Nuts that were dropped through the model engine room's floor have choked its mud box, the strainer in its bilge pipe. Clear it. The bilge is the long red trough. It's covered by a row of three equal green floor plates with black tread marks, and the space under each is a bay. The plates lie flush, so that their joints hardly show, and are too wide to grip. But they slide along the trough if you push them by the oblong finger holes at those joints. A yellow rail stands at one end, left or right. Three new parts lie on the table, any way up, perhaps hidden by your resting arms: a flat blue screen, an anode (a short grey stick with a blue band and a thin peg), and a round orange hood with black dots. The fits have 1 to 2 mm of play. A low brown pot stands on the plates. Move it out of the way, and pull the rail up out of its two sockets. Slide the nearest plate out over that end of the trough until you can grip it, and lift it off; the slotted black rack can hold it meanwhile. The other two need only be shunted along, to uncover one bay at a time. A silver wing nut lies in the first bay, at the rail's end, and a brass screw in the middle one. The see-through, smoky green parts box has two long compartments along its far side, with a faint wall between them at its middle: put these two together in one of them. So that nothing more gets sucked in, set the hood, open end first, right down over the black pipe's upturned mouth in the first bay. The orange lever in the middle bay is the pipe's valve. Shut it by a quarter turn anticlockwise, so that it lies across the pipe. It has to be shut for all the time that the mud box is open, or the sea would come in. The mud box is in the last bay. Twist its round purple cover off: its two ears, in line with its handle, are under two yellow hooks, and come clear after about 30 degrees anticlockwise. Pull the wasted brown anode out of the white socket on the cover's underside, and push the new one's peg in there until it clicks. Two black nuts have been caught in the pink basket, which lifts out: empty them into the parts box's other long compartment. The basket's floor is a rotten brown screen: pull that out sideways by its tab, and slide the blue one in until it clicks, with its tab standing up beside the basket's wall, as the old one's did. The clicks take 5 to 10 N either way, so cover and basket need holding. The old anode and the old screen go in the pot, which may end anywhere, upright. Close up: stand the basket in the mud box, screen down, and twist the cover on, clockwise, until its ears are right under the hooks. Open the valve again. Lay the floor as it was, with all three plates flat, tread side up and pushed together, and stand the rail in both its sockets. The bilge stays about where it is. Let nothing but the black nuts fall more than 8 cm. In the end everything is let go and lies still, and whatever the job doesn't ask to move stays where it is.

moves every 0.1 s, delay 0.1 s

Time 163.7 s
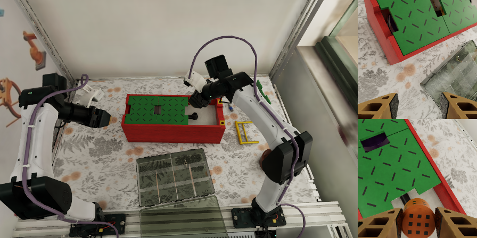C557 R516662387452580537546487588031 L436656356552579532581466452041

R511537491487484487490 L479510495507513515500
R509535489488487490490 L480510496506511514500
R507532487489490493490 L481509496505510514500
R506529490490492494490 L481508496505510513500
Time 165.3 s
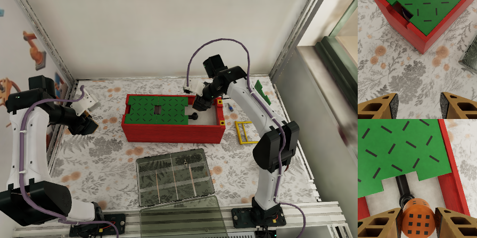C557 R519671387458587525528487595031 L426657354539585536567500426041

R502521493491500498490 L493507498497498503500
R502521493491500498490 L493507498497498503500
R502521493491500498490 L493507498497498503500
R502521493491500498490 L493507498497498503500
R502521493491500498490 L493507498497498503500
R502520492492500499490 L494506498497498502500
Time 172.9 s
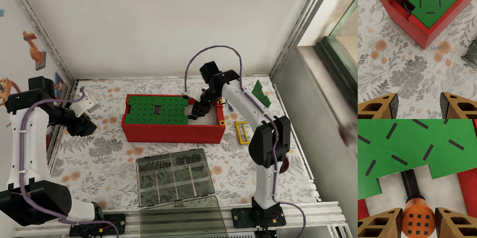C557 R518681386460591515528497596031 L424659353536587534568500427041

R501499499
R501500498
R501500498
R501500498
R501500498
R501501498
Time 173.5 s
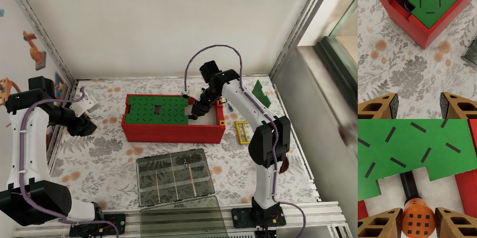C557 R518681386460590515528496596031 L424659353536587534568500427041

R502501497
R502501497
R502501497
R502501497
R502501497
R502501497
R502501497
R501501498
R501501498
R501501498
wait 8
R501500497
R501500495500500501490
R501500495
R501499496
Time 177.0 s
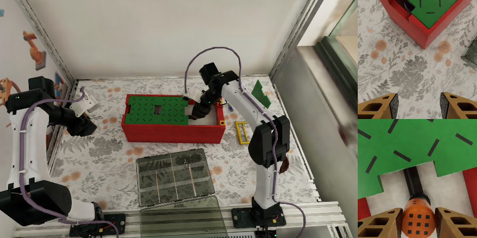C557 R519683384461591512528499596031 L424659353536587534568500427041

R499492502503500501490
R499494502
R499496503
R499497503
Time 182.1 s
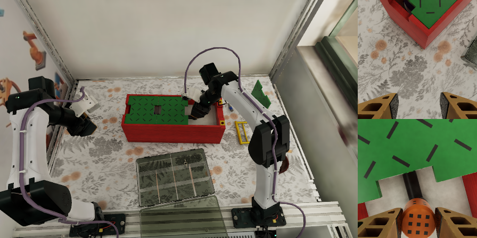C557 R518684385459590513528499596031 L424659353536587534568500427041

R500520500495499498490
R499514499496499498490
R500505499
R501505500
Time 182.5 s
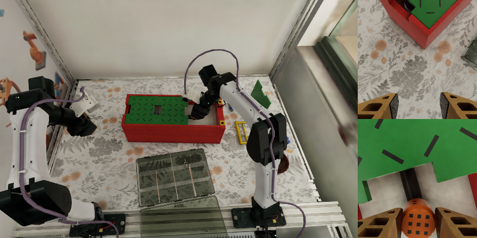C557 R518687386460591510528502596031 L424659353536587534568500427041

R501505500
R501505500
R501505500
R501505500
R501505500
R500505500
R501505500
R501505500
R501505500
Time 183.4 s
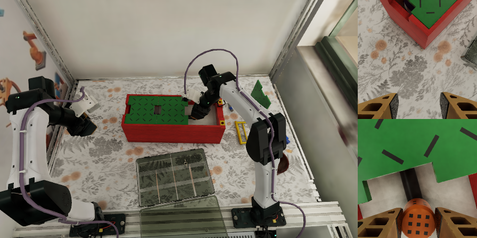C557 R518687386460591509528503596031 L424659353536587534568500427041

R501505500500500499517
R501505500500500499517
R501505500500500499515
hold
R501492500
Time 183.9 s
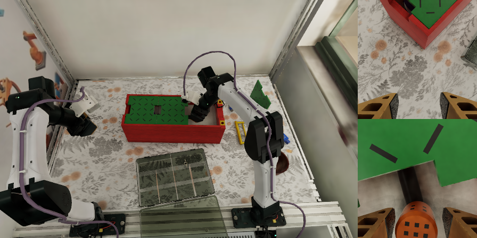C557 R518691386461592506528505596047 L424659353536587534568500427041

R501490500503500500500
R501490500503500500500
R501489500503500500500
R501489500
R501490500
R501489500503500500500
R501489500
R501489500
R501489500503500500500
R501489500503500500500
R501489500503500500500
R501490500
R501487500
R501484500
R501473500
R501462500
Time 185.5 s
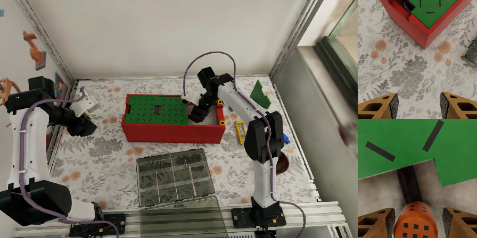C557 R518691386462592507528504596047 L424659353536587534568500427041

R499455499502502500500
R500458495500503498500
R497467491497509495523
R493475489495513492523
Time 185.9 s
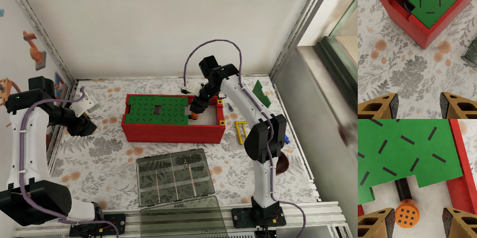C557 R517674390459590517530495595058 L424659353536587534568500427041

R489488489494519491512
R489499491493523490500
R491505494496526491500
R492504499500528493500
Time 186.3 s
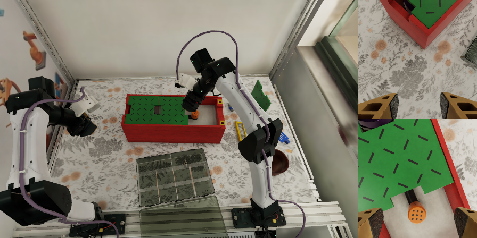C557 R511667387468592523543493590069 L424659353536587534568500427041

R492503501503529495500
R491500504506529497500
R489496507510530499500
R488490510513531500500
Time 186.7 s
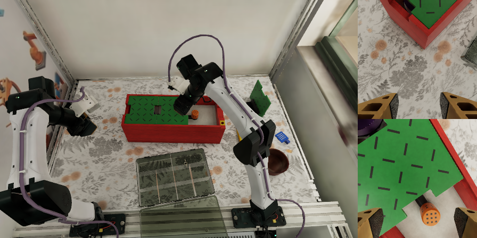C557 R507670385480593530562488578069 L424659353536587534568500427041

R488486510514530502500
R488483511515530503500
R488485512515530504500
R488487512516530505500
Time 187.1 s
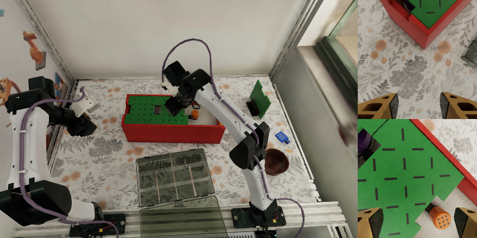C557 R502669384488590541576482562069 L424659353536587534568500427041

R485489513516530505500
R484493514516530505500
R484498515515530505500
R487504512513529504500
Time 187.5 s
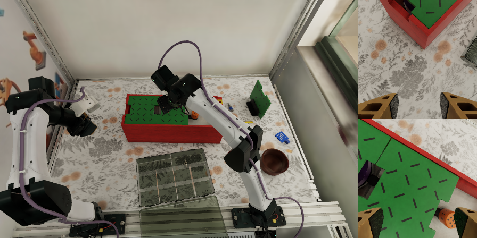C557 R497665385495584555589479540069 L424659353536587534568500427041

R490508510514528505500
R492510507514527505500
R497507506511521503500
R496508509511518503500
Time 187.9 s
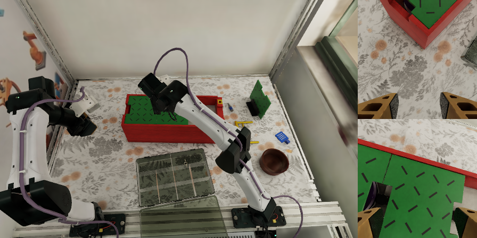C557 R492667385503578563597481518069 L424659353536587534568500427041

R496511511510516503500
R495511510510514503500
R495511508508511501500
R496515507505509499500
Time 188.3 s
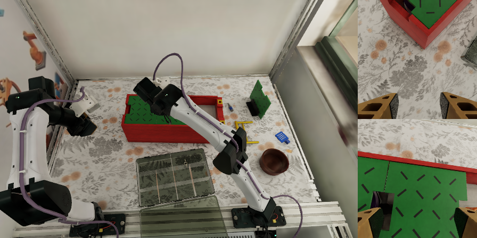C557 R491668386508574567599484506069 L424659353536587534568500427041

R497516507503508497500
R498513507503507497500
R501509503502505496500
R505508500500504495500
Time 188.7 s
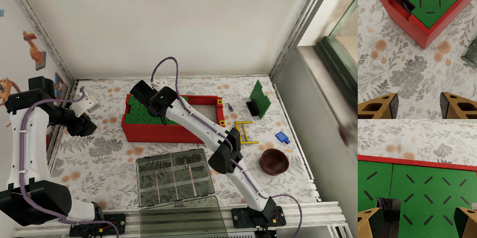C557 R488672388510573568599485501069 L424659353536587534568500427041

R505506500500504495500
R505506500500504495500
R506508499500504495500
R507509499500504495500
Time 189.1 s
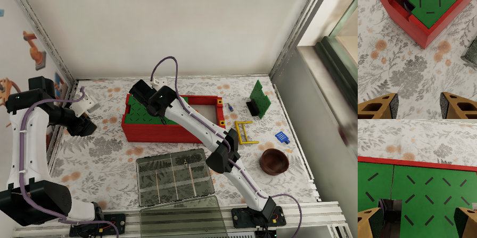C557 R488671388510573568599485501069 L424659353536587534568500427041

R506508499501503495500
R506508499501503495500
R505507500501503495500
R504500501503503497500
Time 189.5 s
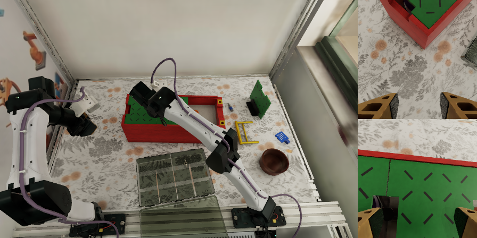C557 R489674387512574566599483501069 L424659353536587534568500427041

R503498501503503498500
R503499501503503498500
R503499501503503498500
R503499501503503498500
R503499501503503498500
R504499501503503498500
R503499501502503498500
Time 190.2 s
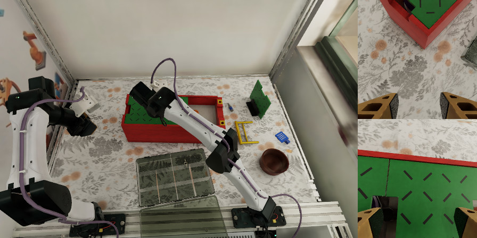C557 R489673387513573567598483500069 L424659353536587534568500427041

R502500501502502498500
R502500501
R502502500
R502503500
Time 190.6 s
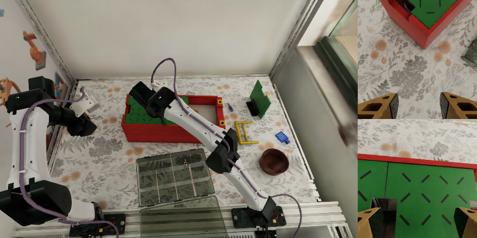C557 R489673388514572568598482499069 L424659353536587534568500427041

R502503500
R502503500
R501503500
R501503500
R501506500
R502508499
R502514499
R500511500
R498499501504501503500
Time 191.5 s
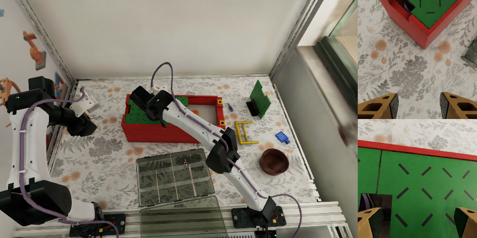C557 R490678387517573566598479499069 L424659353536587534568500427041

R498502501502500502500
R498505501
R498507501
R498510500
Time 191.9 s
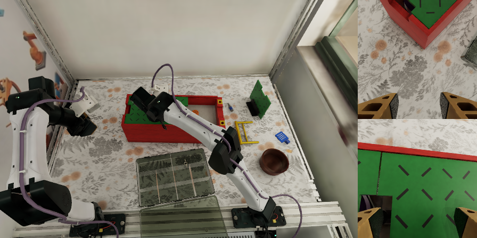C557 R490678387516572568598480498069 L424659353536587534568500427041

R498512500
R499514499
R499514499
R499514499
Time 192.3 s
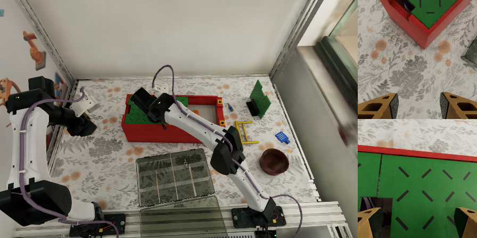C557 R490678388515571569598481497069 L424659353536587534568500427041

R498513498
R499513498
R499513498
R499514498
R499514498
R499513498
R499513498497500499500
R499514498497500499500
R499513498497500499500
R499513498497499499500
R499513498497499499500
R499513498497499499500
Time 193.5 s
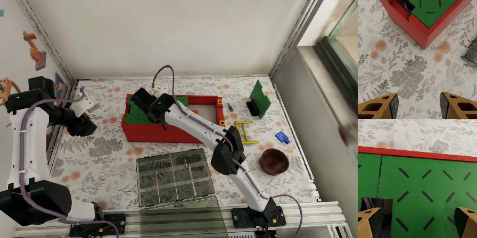C557 R490678388515570570598482497069 L424659353536587534568500427041

R499513498497499499500
R499513497497499499500
R499513497497499499500
R499517497495499498500
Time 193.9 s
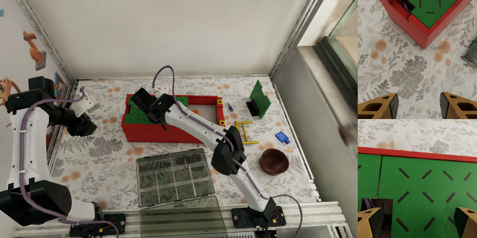C557 R490678388515570570598483497069 L424659353536587534568500427041

R498521496494499497500
R498524495494499497500
R498523495494499497500
R498523495494499497500
R499518496495499497500
R499512497496499498500
R499512498496499498500
R499513497496499498500
R499513497496499498500
R499513497496499498500
R499513497496499498500
R499513497496499498500
R499512497496499498500
R499512498496499498500
R499512498497499498500
R498511498497499499500
R499511498497499499500
R499512498497499498500
R499512497497499498500
R499512497496499498500
R499512498496499498500
R499510498497499498500
R498507498497499499500
R497501498497499499500
R496495498497499499500
R495488498
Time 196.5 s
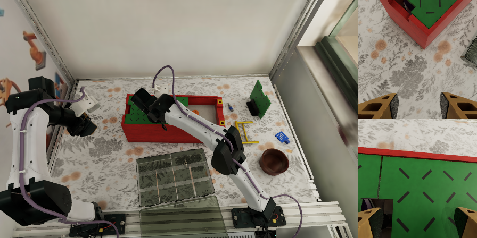C557 R490678388515571569598482497069 L424659353536587534568500427041

R497482497
R501479497501500500500
R505477496502500501500
R508480496503501501500
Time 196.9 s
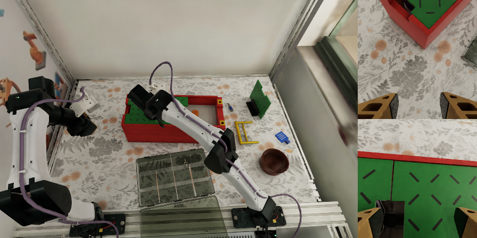C557 R487676388514572568598483498069 L424659353536587534568500427041

R508478497504501502500
R508478497503501502500
R507478499503500502500
R505479500502500501500
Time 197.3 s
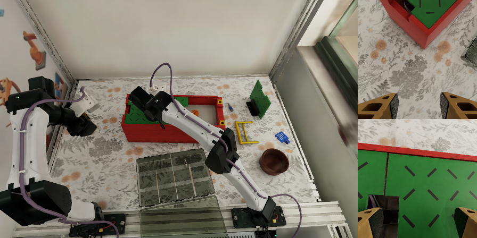C557 R488678387516573567598480498069 L424659353536587534568500427041

R505482500
R505481500
R505485501
R505485501
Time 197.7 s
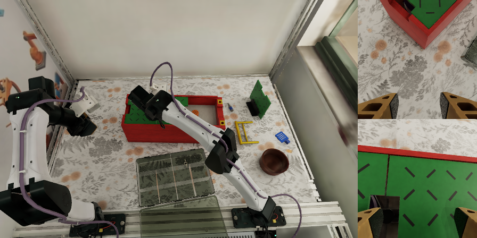C557 R488677387515573567598481498069 L424659353536587534568500427041

R505485501
R505485501
R505485501
R505485501
R505485501
R505485501
R505485501
R505485501
R505485501
R505485501
R505485501
R505485501
R505485501
R505485501
R505485501
R505485501
R505485501
R505485501
R505485501
R505485501
R507479502
R508473502503502501500
R508473502503502501500
R508481502503502500500
R509496500500501497500
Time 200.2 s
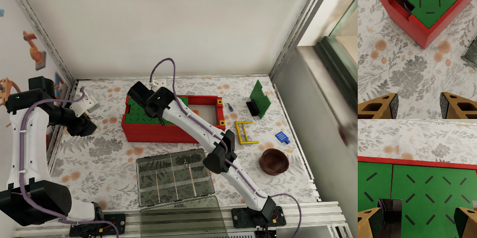C557 R488671387513572568599484498069 L424659353536587534568500427041

R508502501500501497500
R506503501
R504501502
R500487505504501503500
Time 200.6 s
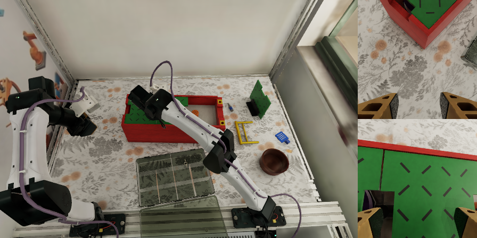C557 R490677386518574565597477499069 L424659353536587534568500427041

R499481506506501505500
R499480506506501505500
R500482505505501504500
R500482505505501504500
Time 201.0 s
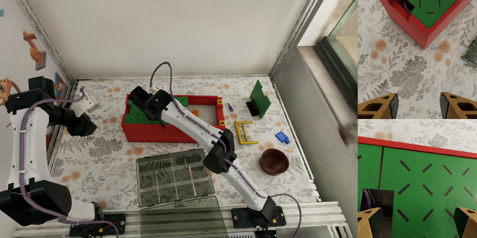C557 R490678386518574565597477499069 L424659353536587534568500427041

R500482505505501504500
R500482505505501504500
R500481505505501504500
R500481505505501504500
R500482505505501504500
R501485504504501503500
R501486504504501503500
R501486504504501503500
R501486504504501503500
R501486504504501503500
R501486504504501503500
R501486504504501503500
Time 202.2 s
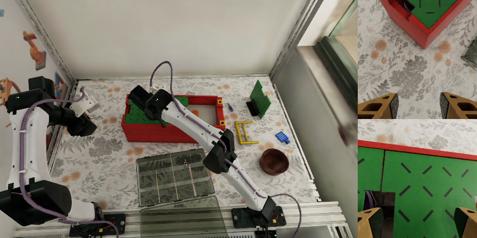C557 R489677386517574565598478499069 L424659353536587534568500427041

R501487504504500502500
R502487503503500502500
R502488501503500501500
R503489500
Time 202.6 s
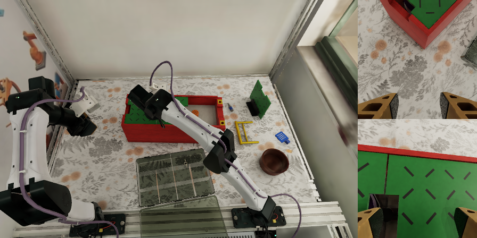C557 R489676387516573566598480499069 L424659353536587534568500427041

R503489500
R504490500
R504490500
R504490500
R504490500
R504490500
R504491500
R504493500
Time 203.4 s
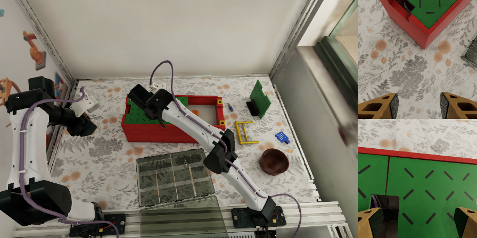C557 R488675387515573567598481499069 L424659353536587534568500427041

R503494500
R503494500
R503494500
R503494500
R503495500
R503494500
R503494500
R503494500
R503494500
R503494500
R504496500
R504499501
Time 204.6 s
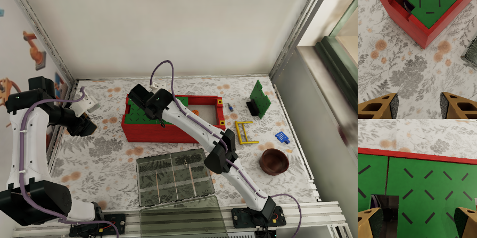C557 R489675387515573567598481498069 L424659353536587534568500427041

R504504501
R503506502
R502504502
R501502503
